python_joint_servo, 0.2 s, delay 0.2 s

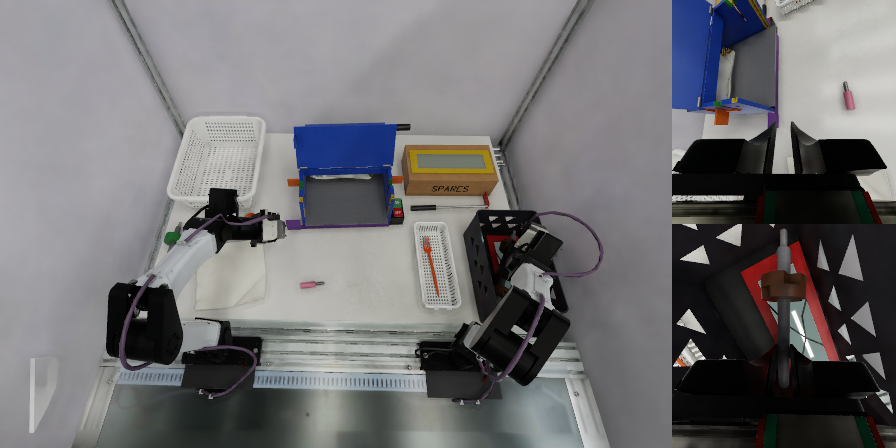R joints -37 71 31 -15 -8 -11, 229 -460 44, 55 -25 -80, -40 -92 1, 17. L joints -7 74 44 -25 52 76, 290 161 137, 27 -83 -48, -91 -6 -41, 20. Camera -171 2 960, 51 2 -86, 3 -100 0
right.servo_j([-0.653, 1.234, 0.547, -0.258, -0.138, -0.191])
right.gripper.move(0.017)
left.servo_j([-0.114, 1.295, 0.777, -0.432, 0.906, 1.321])
left.gripper.move(0.020)

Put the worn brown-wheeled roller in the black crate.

right.servo_j([-0.652, 1.235, 0.548, -0.259, -0.142, -0.197])
right.gripper.move(0.036)
